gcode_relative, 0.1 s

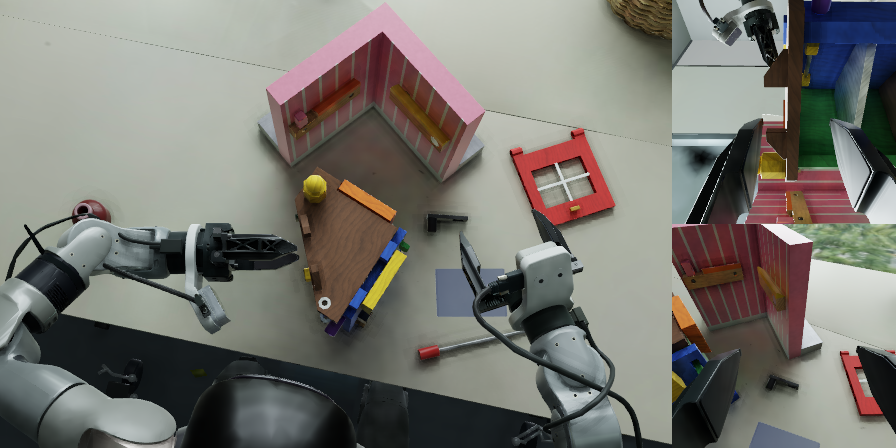R 304 -169 170, 84 46 -28, 48 -88 1, 79. L 234 54 143, 19 -98 -1, 0 1 -100, 45. Camera 77 -32 936, 25 5 -97, 20 -98 0

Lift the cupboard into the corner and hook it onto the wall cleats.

T1 G91 G1 X0.0 Y0.0 Z0.0 A0.0 B0.0 C0.0 S79.8
T2 G91 G1 X0.3 Y-1.3 Z0.4 A0.0 B0.0 C0.0 S44.4
